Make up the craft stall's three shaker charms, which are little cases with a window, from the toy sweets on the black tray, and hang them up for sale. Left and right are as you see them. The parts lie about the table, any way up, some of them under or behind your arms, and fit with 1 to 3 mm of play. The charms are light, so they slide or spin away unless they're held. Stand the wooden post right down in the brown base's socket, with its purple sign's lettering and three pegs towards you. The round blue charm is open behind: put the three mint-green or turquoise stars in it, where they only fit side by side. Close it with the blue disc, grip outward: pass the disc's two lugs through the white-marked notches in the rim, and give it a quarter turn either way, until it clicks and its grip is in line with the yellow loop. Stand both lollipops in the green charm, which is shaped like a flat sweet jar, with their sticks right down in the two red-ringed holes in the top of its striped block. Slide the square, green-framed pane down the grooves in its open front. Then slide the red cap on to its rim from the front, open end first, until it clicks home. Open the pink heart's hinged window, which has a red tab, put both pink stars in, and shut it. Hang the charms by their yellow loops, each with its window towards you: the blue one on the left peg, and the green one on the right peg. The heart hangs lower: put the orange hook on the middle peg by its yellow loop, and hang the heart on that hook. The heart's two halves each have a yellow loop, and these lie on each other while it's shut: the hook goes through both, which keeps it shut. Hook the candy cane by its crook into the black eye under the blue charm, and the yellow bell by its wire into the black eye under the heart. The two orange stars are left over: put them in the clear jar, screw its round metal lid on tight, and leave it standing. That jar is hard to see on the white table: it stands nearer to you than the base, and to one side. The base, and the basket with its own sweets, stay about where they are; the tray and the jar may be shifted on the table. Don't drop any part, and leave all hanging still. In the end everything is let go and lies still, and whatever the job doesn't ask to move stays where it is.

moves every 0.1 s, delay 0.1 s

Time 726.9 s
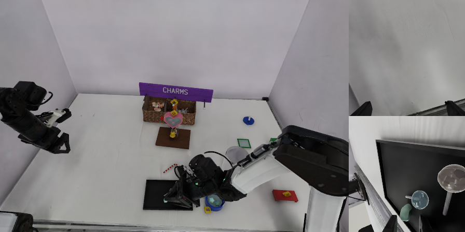C542 R500669331421561499561579499023 L407631355509597525594500466084

R509486501
R505482500501500494500
R501479499503500490500
R496478501505500485500
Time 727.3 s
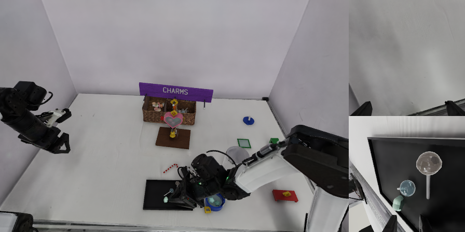C542 R503669329425566497566575496024 L407631355509597525594500466084

R491477504508500482500
R491478504509500479500
R495480504509500476500
R499484504508501474506
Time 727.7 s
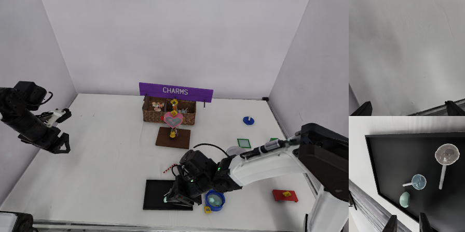C542 R500664329440580500580560499024 L407631355509597525594500466084

R502488504507502472506
R506495503507502470500
R509497502506502469500
R509495502506502470500
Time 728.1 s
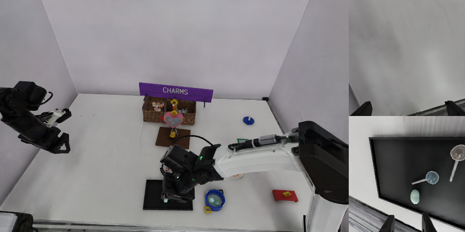C542 R498662329463593504593537502029 L407631355509597525594500466084

R509491503507503471500
R509490502507503471500
R510489502507504470500
R511489502506503478500
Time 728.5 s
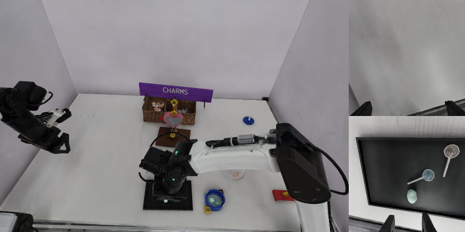C542 R496662329487599508599512502029 L407631355509597525594500466084

R514490502505503485500
R516490502504502491500
R509488505504502496500
R501488506504501499500
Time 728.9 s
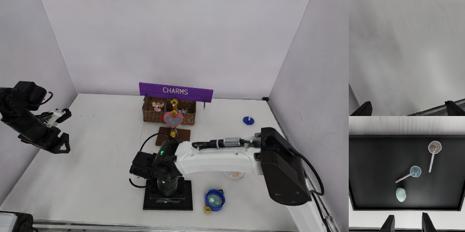C542 R500662328501600509600499501029 L407631355509597525594500466084

R498488506504501501500
R497489505503500501500
R498492503
R498494502
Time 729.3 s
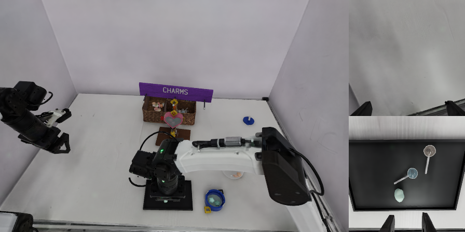C542 R500660329501599512600499500029 L407631355509597525594500466084

R498496501
R499497500
R499497500
R499498500
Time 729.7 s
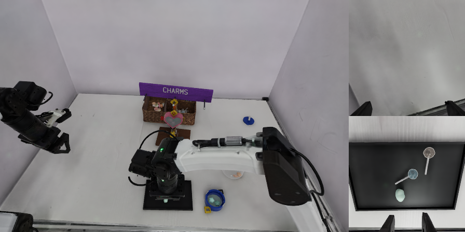C542 R500660330502599512600498500029 L407631355509597525594500466084

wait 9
R498506502497501501500
R496512505495501501500
R495513505494501501500
R494518505493501501500
R494524504493500499500
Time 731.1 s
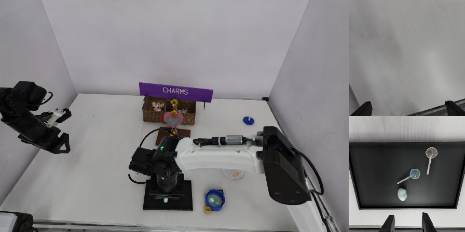C542 R499659331499599510600501500029 L407631355509597525594500466084

R496529502493500498500
R496530500494499498500
R498528499495500498500
R498524500497500499500
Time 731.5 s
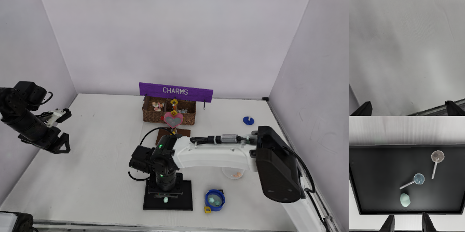C542 R498662331499600507600501500029 L407631355509597525594500466084

R500526500497500498500
R501528500497500498500
R503529499497500497500
R504529498497500496500
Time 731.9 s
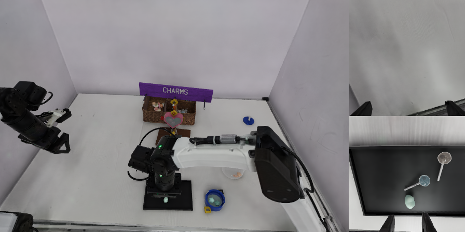C542 R496663331497600507600503500029 L407631355509597525594500466084

R506528498496500496500
R506527498496500496500
R507525498496500496500
R507525498497500495500
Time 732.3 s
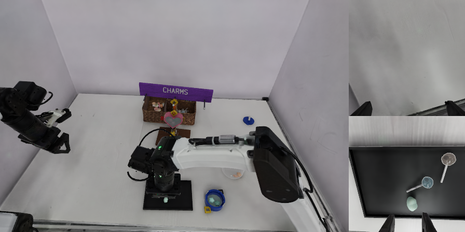C542 R496663331496600507600504500029 L407631355509597525594500466084

R508525498497500495500
R507522498497500495500
R505515498498500497500
R500504500
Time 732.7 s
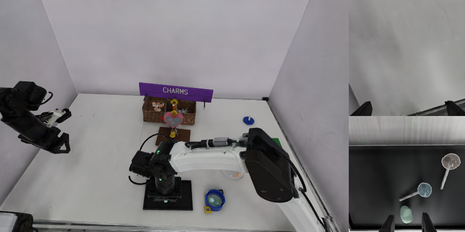C542 R498670331502600504600498500029 L407631355509597525594500466084

R499498500
R498496500
R499497500
R499497500
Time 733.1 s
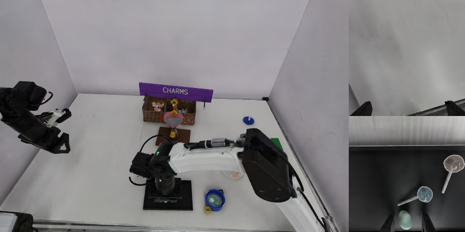C542 R498670331501600504600499500029 L407631355509597525594500466084

R499497500
R499497500
R499497500
R499497500
R499497500
R499497500
R499497500
R499497500
R499497500
R500497500
R501497500
R503497500
R505495500
R507494500
R509493500
R509493500
R509494501
R510494501
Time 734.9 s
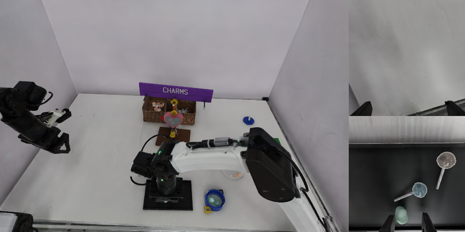C542 R499669330501600504600499500029 L407631355509597525594500466084

R508490500
R505485498
R500476496505500500500
R496468494510500500500
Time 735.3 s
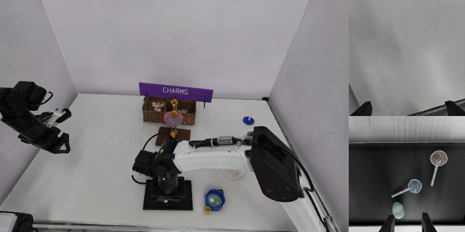C542 R500667330501600504600499500029 L407631355509597525594500466084

R495471497510500501500
R495477498508500502500
R499486501505501501500
R501492505504502500500
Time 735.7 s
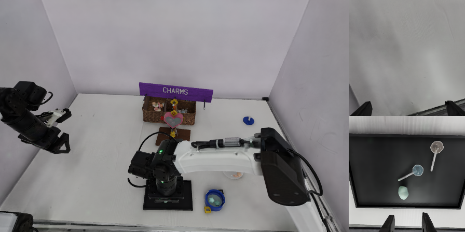C542 R499661328500600510600500503029 L407631355509597525594500466084

R501494505503502500500
R500494505503502501500
R499494504503502501500
R499495503
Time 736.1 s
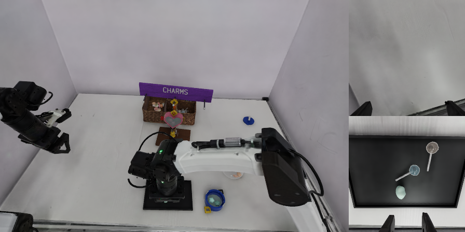C542 R500661328502599511600498502029 L407631355509597525594500466084

R499496502
R499497501
hold
hold
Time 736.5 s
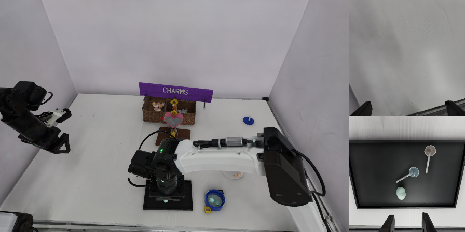C542 R499659329501599513600499500029 L407631355509597525594500466084

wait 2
R498507503497500500500
R497514505494500500500
R496520506492500500500
R496527505490500499500
R498529501491499498500
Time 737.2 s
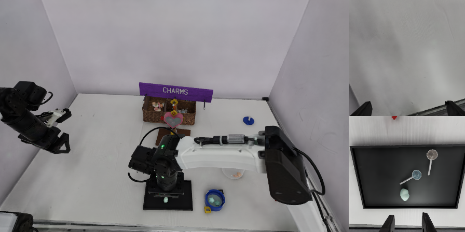C542 R498658332498599511600502498029 L407631355509597525594500466084

R498531497492498497500
R499528495494497498500
R499527495495497498500
R500528496495498498500
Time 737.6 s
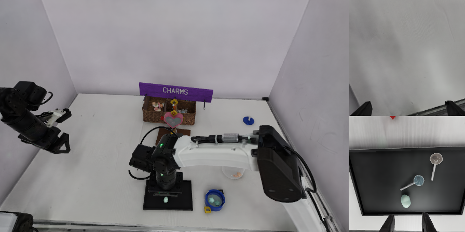C542 R497661332498600508600502498029 L407631355509597525594500466084

R502531495495498497500
R504533495495498496500
R506535495495498495500
R507536494495498495500
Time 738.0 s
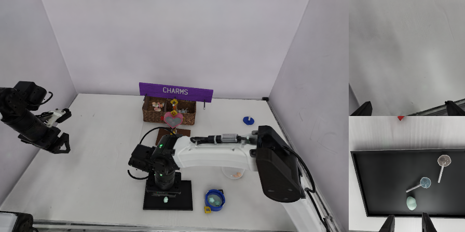C542 R496662332496600509600504498029 L407631355509597525594500466084

R508534494495498495500
R508531494495498495500
R508528494495498495500
R507527494495498495500
